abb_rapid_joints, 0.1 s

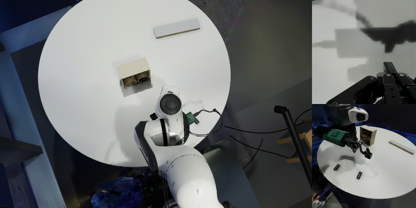R joints 13 -6 -29 -154 -2 156 -23, 440 -115 50, 17 -2 -99, -16 99 -5, 2. Camera 203 19 1212, 23 -10 -97, -38 -92 0
MoveAbsJ [13.0,-5.8,-28.6,-153.5,-1.7,156.1,-22.6], vmax, fine, tool0;
g_MoveTo 2.3;

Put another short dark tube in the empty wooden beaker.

MoveAbsJ [8.9,-17.8,-28.8,-161.0,-9.2,149.9,-24.1], vmax, fine, tool0;
